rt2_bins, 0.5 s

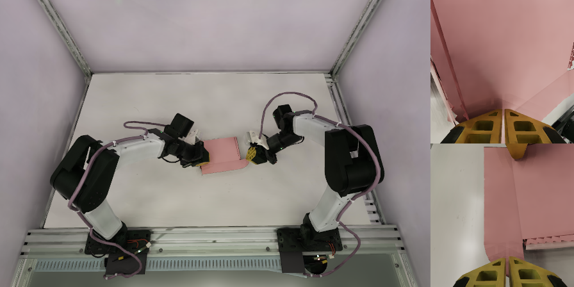R 265 -128 70, -17 74 -65, 98 9 -16, 0. L 265 23 52, 2 -64 -77, 4 -76 64, 0. Camera -112 -3 852, 49 -1 -87, -1 -100 0

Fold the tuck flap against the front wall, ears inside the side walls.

0 128 128 127 128 128 128 255 128 128 128 128 128 128 255
